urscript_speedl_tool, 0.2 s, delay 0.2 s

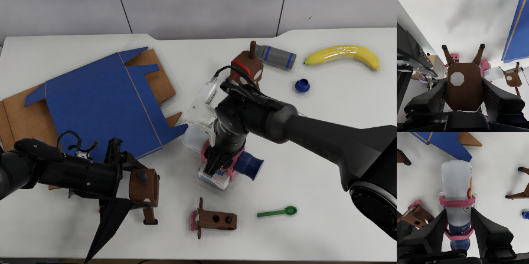R 12 750 281, -11 99 6, 51 1 86, 48. L -146 715 191, 70 72 -1, 0 1 100, 62. Camera 851, -5 92 40, 100 5 0

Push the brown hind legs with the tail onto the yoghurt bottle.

speedl(in_tool([-0.004, -0.002, -0.013, 0.00, 0.00, 0.00]), a=5) # right
rq_move(243) # right
speedl(in_tool([-0.013, 0.006, -0.003, 0.00, 0.00, 0.00]), a=5) # left
rq_move(201) # left
